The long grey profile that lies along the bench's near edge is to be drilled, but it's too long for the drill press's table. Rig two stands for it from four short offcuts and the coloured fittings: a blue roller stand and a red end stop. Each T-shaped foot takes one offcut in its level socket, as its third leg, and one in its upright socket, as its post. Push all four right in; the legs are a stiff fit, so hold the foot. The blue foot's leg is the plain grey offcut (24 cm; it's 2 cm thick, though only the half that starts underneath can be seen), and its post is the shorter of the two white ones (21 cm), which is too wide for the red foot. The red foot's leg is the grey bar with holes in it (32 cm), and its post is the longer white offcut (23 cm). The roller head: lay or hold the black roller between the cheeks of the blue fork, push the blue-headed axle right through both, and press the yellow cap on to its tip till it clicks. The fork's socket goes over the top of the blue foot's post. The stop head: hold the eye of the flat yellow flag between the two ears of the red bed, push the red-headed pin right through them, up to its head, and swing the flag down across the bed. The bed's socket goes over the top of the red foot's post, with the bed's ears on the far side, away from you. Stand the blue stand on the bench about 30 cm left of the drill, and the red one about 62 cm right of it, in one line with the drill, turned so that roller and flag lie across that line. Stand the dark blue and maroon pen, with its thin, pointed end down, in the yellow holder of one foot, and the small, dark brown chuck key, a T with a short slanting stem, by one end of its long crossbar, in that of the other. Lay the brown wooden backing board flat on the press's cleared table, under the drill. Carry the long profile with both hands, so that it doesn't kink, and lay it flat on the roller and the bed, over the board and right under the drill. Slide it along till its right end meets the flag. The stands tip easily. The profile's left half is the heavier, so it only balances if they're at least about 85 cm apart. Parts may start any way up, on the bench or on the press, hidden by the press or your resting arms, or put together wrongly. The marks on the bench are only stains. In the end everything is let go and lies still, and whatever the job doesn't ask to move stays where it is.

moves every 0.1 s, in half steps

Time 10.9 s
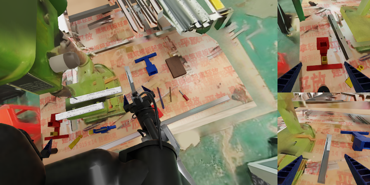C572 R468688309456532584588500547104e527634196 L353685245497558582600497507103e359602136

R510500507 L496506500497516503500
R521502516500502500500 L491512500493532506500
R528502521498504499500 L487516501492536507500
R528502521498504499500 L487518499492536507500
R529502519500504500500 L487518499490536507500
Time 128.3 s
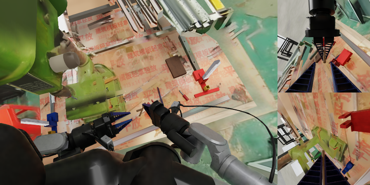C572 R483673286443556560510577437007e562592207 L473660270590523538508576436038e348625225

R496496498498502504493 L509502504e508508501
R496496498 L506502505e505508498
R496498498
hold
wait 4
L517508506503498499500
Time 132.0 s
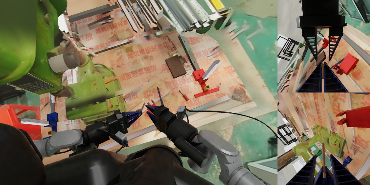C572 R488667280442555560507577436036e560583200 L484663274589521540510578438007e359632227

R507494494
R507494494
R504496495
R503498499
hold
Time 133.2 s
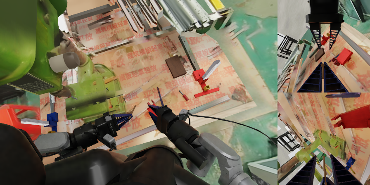C572 R491669280447558563497572431036e559583198 L473660270588525540508575435007e349625225

R507514508489516504500 L443494481495496502494
R507516508489518506500 L430496480492496503494
R503510503491512505500 L462494487
R503510503492512503500 L461500489496496498494
R506514507489516504500 L444502484492494499494
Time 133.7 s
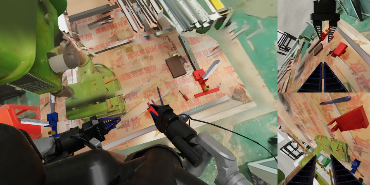C572 R493673282454562564485565426036e558586196 L459660267587528542510572431007e339619216

R507516508488520508500 L429508483491492500494
R503510503493512506500 L458500490e479488453
R503510503492512503500 L459504488494494499494
R508516506488516503500 L443502485494494499494
R507516508489518506500 L429508483494492499494
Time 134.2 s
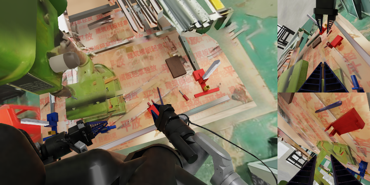C572 R495676284461566564471558424036e557590195 L444662263584531545513568428007e332613201

R502510505494512504500 L458504490496496498494
R503510503492512503500 L458504490494496499494
R506514505489516506500 L440504488494494499494
R507516508488518508500 L429508483491492500494
R505510504492512503500 L457506489496494500494
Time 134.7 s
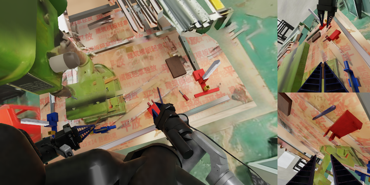C572 R497679285466569564459550424036e556594195 L430663260582533547517564425007e329607187

R505510504492512503500 L455506493496494500494
R504514506489516506500 L440506486494494499494
R506516507489518506500 L425512486492492503494
R503510503494512504500e490520493 L456508491495494502494
R503510503492512503500 L455506493495494502494
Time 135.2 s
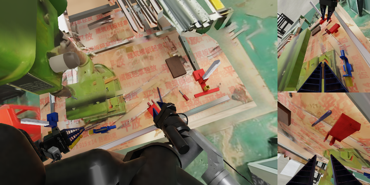C572 R498682287472574562447542426036e555598194 L418664257580535549521560423007e328601177

R506516505489516506500 L440506488493494501494
R505514509489518506500 L424512488492492503494
R505510504492512503500 L455508493496496500494
R502508505494512504500 L455508493495496502494
R506516505489518506500 L440506493493494501494
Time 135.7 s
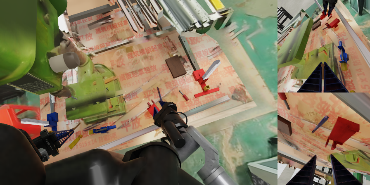C572 R500686288477578559436533431036e553604194 L404666255577538551525555420007e328595172

R506518507486518507500 L425510491492492503494
R504510506492510503500 L454508495497496503494
R506508507495512502500e486524496 L454508495494496504494
R508514506489518504500e482532496 L440508493492494503494
R509516509489520506500 L424512492491492505494
